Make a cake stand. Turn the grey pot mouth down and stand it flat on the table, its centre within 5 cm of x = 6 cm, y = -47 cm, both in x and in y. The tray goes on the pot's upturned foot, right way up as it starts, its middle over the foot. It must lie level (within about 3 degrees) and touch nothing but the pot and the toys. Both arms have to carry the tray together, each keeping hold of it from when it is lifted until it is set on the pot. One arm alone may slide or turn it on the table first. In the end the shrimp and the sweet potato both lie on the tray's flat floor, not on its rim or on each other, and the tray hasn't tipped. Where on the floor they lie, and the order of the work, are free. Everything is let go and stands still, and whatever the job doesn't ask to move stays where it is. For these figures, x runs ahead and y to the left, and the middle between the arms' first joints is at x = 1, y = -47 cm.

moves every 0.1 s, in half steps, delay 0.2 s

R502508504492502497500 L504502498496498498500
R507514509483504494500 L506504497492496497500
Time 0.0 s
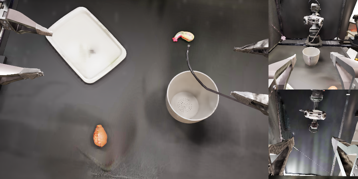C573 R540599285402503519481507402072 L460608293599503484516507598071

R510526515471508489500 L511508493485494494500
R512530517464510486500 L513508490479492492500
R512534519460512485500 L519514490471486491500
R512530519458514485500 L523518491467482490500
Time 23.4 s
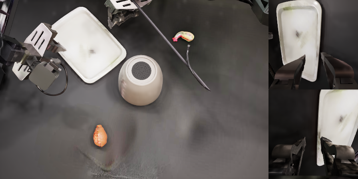C573 R481669352453587483434453442027 L445670325542587525561452563030

R477472507506500503500 L500512502503498508500
R477472507506500503500 L500510500503500508500
R477470509506498503500 L500510500503500506500
R483470508507498505500 L502508500
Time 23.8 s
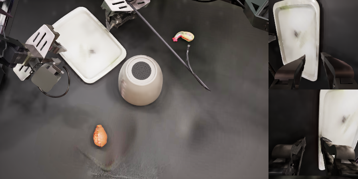C573 R479671352455588482432454443027 L444671325539588527564453561030

R487470508507498505500 L502508500
R487468506507498507500 L500508500
R487470506507498507500 L498508500
R487468506507498505500 L500506500
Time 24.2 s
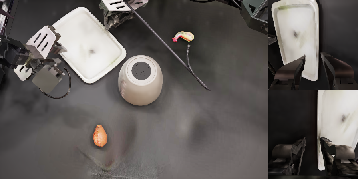C573 R478672352456588482431454444027 L445671325538588528565453560030

R487468506505498505500
R489470507505498505500
R493476507505500505500
R495480507
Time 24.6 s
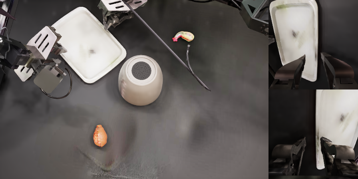C573 R477671352455588483432454443027 L444672325537588528565454561030

R497482504
R498482502
R500486502
R498490500
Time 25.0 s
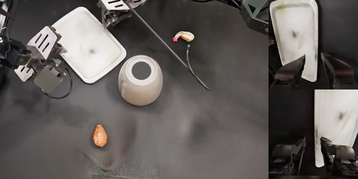C573 R477669352454587484432454442027 L445672325537588528565454561030

hold
hold
hold
hold
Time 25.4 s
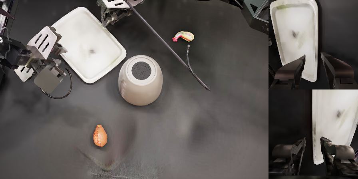C573 R476668352454587484433454442027 L445672325537588528565454561030

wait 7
R498508498 L500504502500500500495
R495512495 L500510502500500500495
R495518495 L502512502
R495522491 L502514504
R495528493 L501516506
R497526492 L499512506
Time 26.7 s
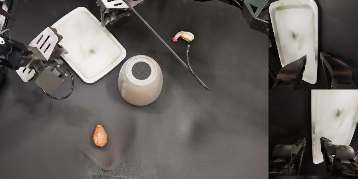C573 R475668352453587485433454442027 L445673325538588528564453561026

R499530492 L499510506
R501534494 L498510504
R501534494 L497508504
R503534494495498495500 L497504504
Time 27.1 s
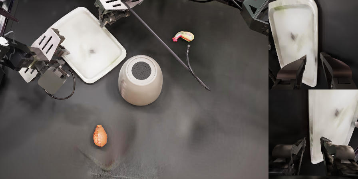C573 R474668352452587486433453442027 L446675325538588528565453560026

R503532496495498495500 L496504502
R501528494 L496502502
R500522498 L496502500
R502524498 L496502502
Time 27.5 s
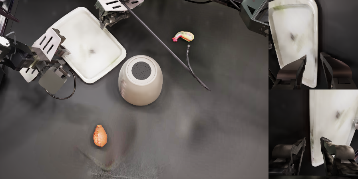C573 R475669351453587485433454442027 L446676326538588528565453560026

R500516500 L496502502
R500510498 L496502500
R502506500 L496502500
R500504498 L496502500
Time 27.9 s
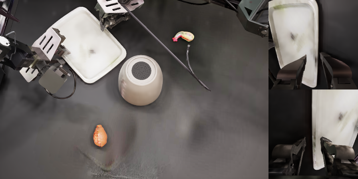C573 R475671351454587484433454442027 L446676326538588528564453561026

hold
R502504500
R500504498
R502504500
R500504498
hold
R502504500
hold
R502504500
hold
R500508498 L502504500
R500512498 L500508500
R500514498500500500492 L500510500500498502492
R500514500502500500492 L498512500500498502492
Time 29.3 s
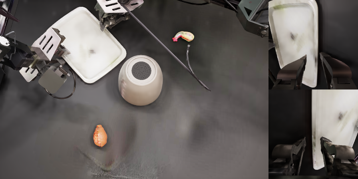C573 R474671351453587484433453442027 L446676326538588528564453560025

R502514498500500500492 L500510500500498502491
R503514494 L502510500500500502495
R503512492500498498494 L500506498498500502494
R505514493500498496495 L502504498
